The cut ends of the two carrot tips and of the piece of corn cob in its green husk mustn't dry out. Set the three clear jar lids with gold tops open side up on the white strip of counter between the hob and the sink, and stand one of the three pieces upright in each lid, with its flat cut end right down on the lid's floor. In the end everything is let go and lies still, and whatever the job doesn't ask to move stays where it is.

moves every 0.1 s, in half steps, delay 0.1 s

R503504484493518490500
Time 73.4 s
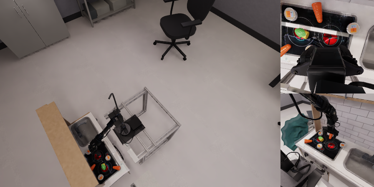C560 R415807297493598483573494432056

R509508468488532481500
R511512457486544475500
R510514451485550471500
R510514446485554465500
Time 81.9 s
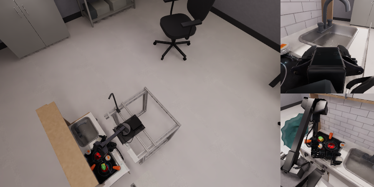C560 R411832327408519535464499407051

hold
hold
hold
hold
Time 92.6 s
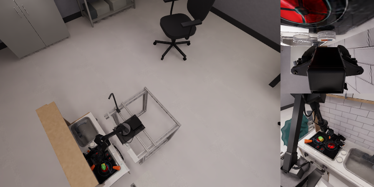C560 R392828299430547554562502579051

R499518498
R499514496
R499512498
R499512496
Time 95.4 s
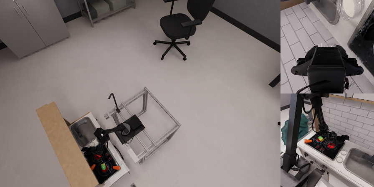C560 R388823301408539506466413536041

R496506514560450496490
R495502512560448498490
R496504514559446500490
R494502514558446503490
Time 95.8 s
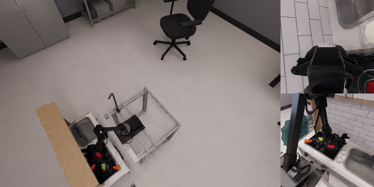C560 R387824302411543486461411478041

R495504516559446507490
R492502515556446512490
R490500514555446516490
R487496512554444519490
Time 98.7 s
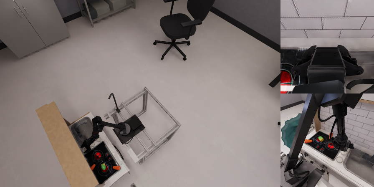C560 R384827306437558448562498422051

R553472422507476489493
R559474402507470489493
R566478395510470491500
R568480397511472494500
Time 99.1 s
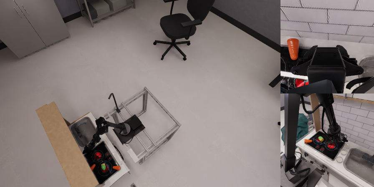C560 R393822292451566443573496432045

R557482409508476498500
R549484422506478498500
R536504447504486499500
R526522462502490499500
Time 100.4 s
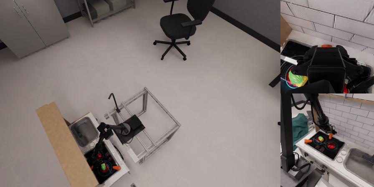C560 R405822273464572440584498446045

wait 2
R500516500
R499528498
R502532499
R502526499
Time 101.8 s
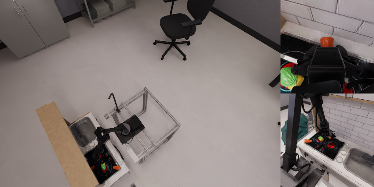C560 R405832273464572441584498446038

R497500499500500500470
R498500501500500500474
R500500500498500501474
R500500500500500500474
hold
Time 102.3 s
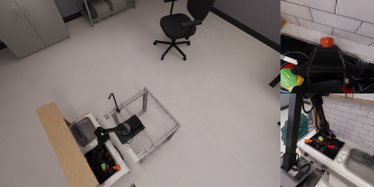C560 R405832273463572441584498445026

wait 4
R502476512509498501490
R503452524515496502490
R502452546534490508490
R501464563549482516490
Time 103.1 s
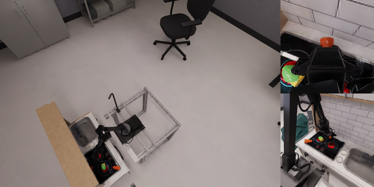C560 R405827275465577446586504449026

R508478571557476515490
R511484574562474512490
R510484577564476509490
R506486578563478507490
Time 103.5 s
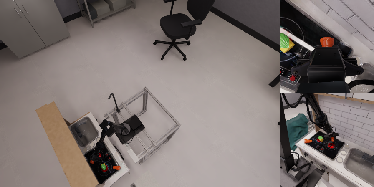C560 R407823289464591478591529471026

R505486576562476504490
R509486575565478500490
R507486569565480499490
R503488564565480494490
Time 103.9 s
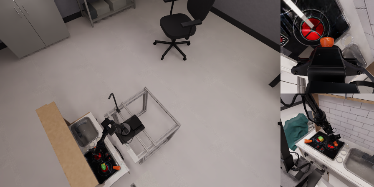C560 R408821303463592517593537502026

R503486564566482490490
R505486561563484488490
R505488555561488487490
R504486551558490486490
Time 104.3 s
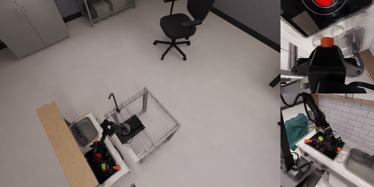C560 R409819316466577553593522528026

R502496539548492487490
R501504531541494489490
R500520515521496493490
R501534502506498498490
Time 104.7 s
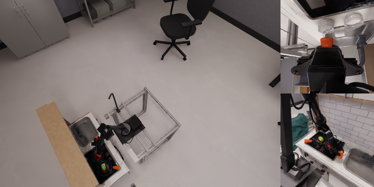C560 R410820323469560574593503537026

R500522500
R500508500
R497502497
hold
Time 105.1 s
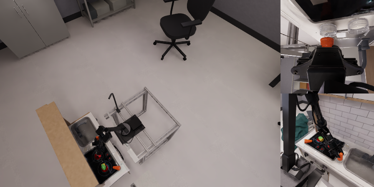C560 R410823324469557576593501537026

hold
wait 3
R499506496
R501512496
R501520497
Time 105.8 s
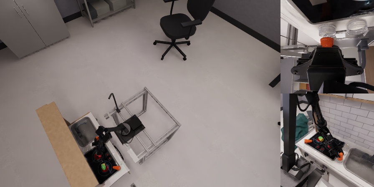C560 R410824324469557576593501537026

R500520500
R500518500
R502512499
R501512502
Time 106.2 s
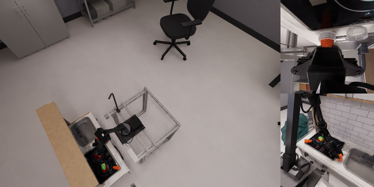C560 R410827323469557576593501537026

R500514500
R501514502
R500510500
R500506500
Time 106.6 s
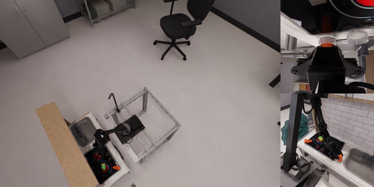C560 R410829323468557576593502537026

R500504500
R501504502
R501504502
R502504499
R503504501
R500504500
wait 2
R501502502501500497517
R500502500502500499517
R502502499500500500514
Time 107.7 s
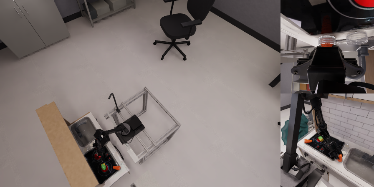C560 R410830323469557576593501537034

R500494500
R500494500
R501496502
hold
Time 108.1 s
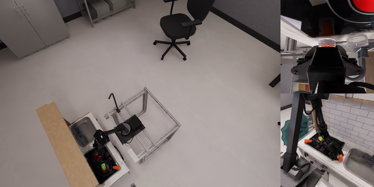C560 R410831323469557576593501538042

R508484485500502500500
R513468469499506503500
R523464453490514507500
R528464443481520512500
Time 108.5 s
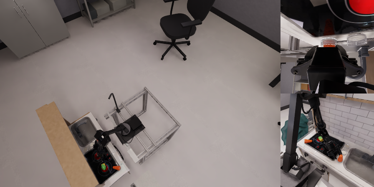C560 R412828320472558576594502534042

R540474439469536516500
R548484441459550517500
R544490440459554515500
R542496441460556513500
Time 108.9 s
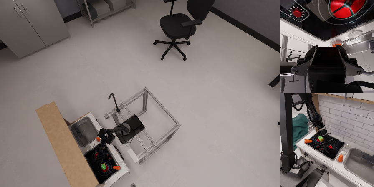C560 R420824309487572568599516502042

R541496443463558510500
R541494445466558506500
R541494443470562503500
R543494442473564500500
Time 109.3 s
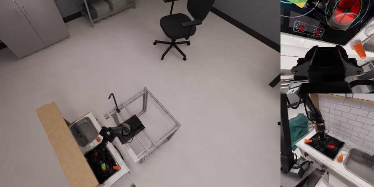C560 R429823299510586550587517454042

R541492443478562496500
R540492441481564493500
R543494442486566490500
R545496444489564487500
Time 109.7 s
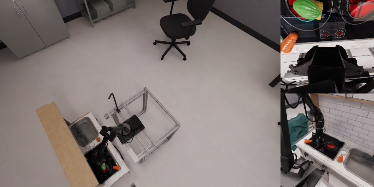C560 R438822289532591527553506416042

R543496442493564483500
R541496443496564480500
R533498452498552482500
R527502460501542483500
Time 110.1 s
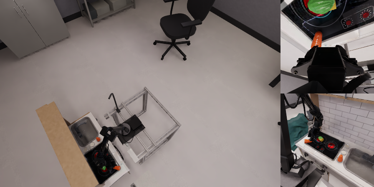C560 R446821278550587502509498400042

R521516473504532486500
R514524479503524491500
R507518487503512495500
R503506497
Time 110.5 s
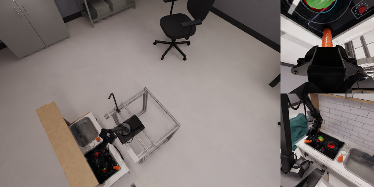C560 R450823273557582492487499401042

hold
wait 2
R502516499
R502528499
R500530500498498501500
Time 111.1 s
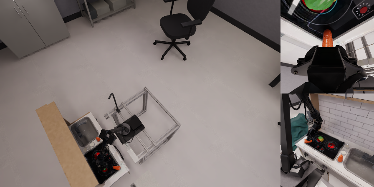C560 R450825273557582492485500401042

R500524500
R500520500
R501518502
R500516500
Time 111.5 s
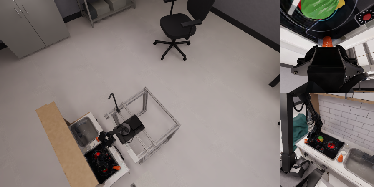C560 R450830273557582492486500401042

R500516500
R499516498
R500510500
R500504500497498499460
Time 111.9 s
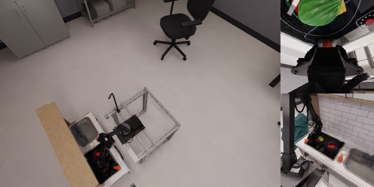C560 R450833273557582492486500401042

R499502498498498501460
R499502498500500500472
R500502500500500500473
R500502500498498501473
R500502500500500500473
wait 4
R491476511507502502490
R482450522516504503490
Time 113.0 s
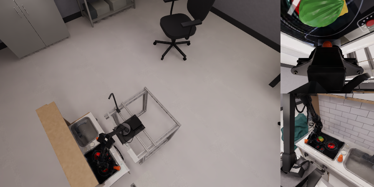C560 R450833273557582492485500401027

R458452540532510515490
R434456544541516529490
R423470556547522536490
R418476559549524541490
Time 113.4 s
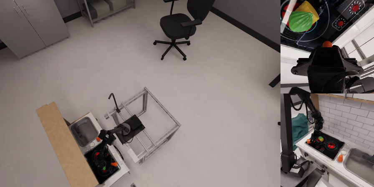C560 R443826281544589511477523406027

R421480561547526544490
R422480558546526546490
R424482560545526549490
R425482561543524551490
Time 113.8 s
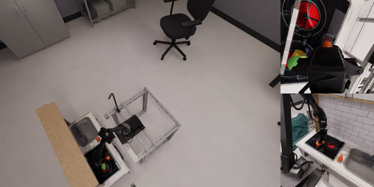C560 R428823292518590539451542424027

R428482558542522554490
R428480558538522555490
R430480558537520558490
R430480558536520560490
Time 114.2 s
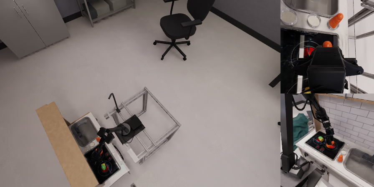C560 R414819302490578562424534445027

R435482554531516559490
R437482551527514559490
R449492543521510548490
R459500536516506539490
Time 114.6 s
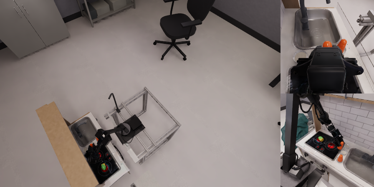C560 R402817311468555577410507457027

R476514522509504522490
R489528512504502507490
R494518506
R497502505
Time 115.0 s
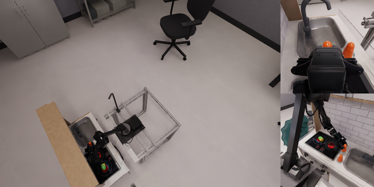C560 R399821314463545581409499459027

R495494504
R495494504
R495494504
R495494506
R497496505
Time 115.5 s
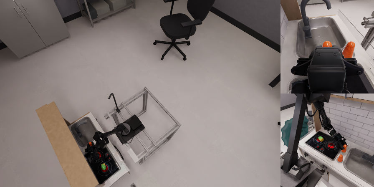C560 R399821314463545581409499459027

R497496503
hold
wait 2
R500504500
R498510501
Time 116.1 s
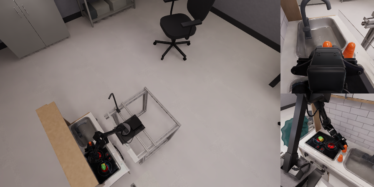C560 R399821315463544581409498459027

R496516501
R501520502
R503520501
R500516500
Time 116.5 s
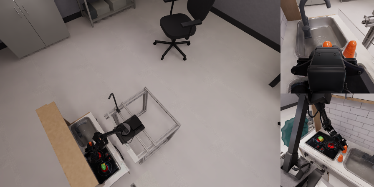C560 R398823315463544582408497460027

R500516500
R500518500
R502518499
R500514500
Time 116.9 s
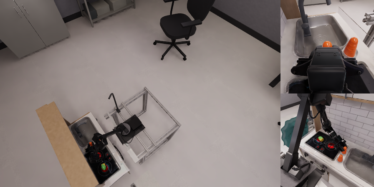C560 R398826315463544582408497460027

R500508500
R500504500
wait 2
R500504500
R500502500
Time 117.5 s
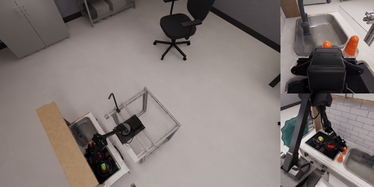C560 R398827315463544582409497460027

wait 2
R500502500500502500516
R500500500500502500516
R502500499500500500513
hold
